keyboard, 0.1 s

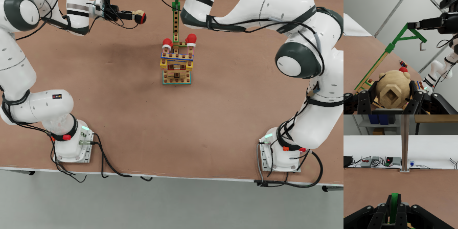R 17 752 901, -2 69 72, 100 1 1, 15. L -164 882 861, 99 8 -12, -4 -65 -76, 66. Camera 1138, -1 93 36, 100 1 0

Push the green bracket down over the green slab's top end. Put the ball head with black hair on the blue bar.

R> x15 L> x41
